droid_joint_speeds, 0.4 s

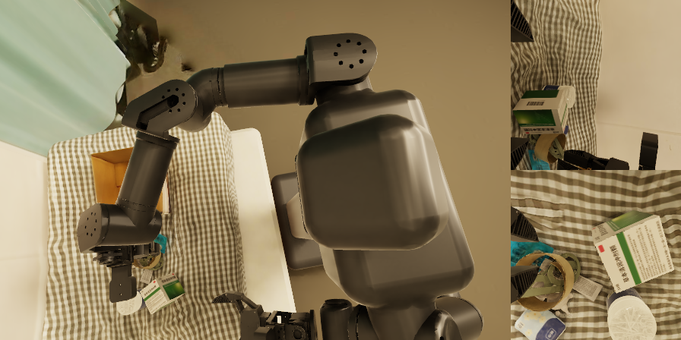R joints -90 -7 100 -69 -34 53 57, 522 33 114, -2 18 -98, 100 4 -1, 26. L joints 46 12 7 -148 12 22 -3, 366 229 177, 96 -15 -24, -15 -99 1, 94. Camera 208 31 953, -4 -22 -97, -99 17 0

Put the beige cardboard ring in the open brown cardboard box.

[0.11, 0.06, 0.03, 0.14, 0.04, -0.10, -0.05, 0.73, 0.00, 0.00, 0.00, 0.00, 0.00, 0.00, 0.00, 0.00]
